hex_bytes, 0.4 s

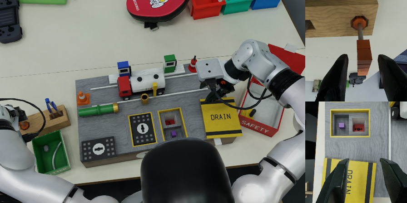R 139 663 378, -49 86 -10, -18 1 98, 39. L -384 739 342, -18 89 42, -93 -2 -37, 35. Camera 849, 0 88 47, 100 0 0

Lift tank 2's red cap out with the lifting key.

80080080080080080083880180582480180480999C
